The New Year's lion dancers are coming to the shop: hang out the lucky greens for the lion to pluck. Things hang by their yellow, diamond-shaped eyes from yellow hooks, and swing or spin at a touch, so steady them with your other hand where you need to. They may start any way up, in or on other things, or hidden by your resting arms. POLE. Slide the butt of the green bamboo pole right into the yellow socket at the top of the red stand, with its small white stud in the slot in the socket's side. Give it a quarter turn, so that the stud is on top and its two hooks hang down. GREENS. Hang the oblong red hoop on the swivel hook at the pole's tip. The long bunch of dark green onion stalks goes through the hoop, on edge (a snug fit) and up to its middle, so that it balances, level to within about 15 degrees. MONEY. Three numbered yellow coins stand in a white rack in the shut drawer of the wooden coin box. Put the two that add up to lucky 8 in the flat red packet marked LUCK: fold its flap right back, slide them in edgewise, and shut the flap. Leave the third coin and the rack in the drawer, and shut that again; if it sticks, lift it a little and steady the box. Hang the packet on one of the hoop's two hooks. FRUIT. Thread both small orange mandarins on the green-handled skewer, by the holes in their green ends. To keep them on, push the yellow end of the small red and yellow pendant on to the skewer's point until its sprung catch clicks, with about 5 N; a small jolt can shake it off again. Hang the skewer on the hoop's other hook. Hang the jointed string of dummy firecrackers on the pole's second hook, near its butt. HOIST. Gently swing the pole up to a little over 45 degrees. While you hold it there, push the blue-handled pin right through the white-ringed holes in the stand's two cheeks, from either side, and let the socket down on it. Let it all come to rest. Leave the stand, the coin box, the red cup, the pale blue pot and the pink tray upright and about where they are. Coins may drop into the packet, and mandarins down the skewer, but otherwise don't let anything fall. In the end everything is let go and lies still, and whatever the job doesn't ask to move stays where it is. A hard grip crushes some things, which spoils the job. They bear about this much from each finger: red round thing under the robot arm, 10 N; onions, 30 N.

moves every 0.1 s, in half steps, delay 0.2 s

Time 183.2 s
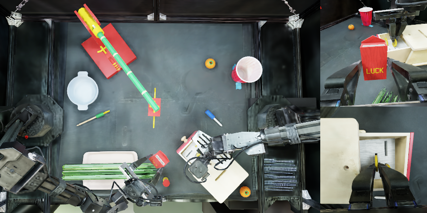C586 R542730225480594473426503567003 L502714220573530562565501424049

R493490497
R494494499
R497496499
hold
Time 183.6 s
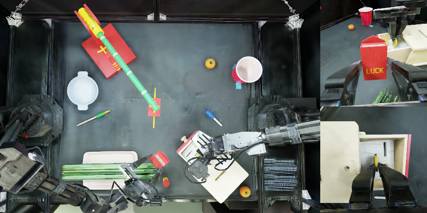C586 R542729225479594473426503568003 L502714220573530562565501424049

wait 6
R498470501
R497438502
R485408507499494503498
R476396511500488504498
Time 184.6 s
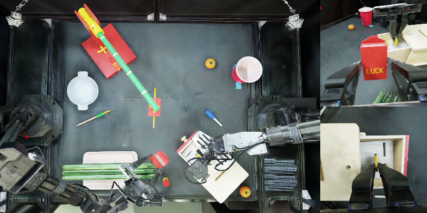C586 R541722225479594473426503567003 L502714220573530562565501424049

R459406514500476507498
R445416514500464512498
R441436512500460512498
R445450507500460512498
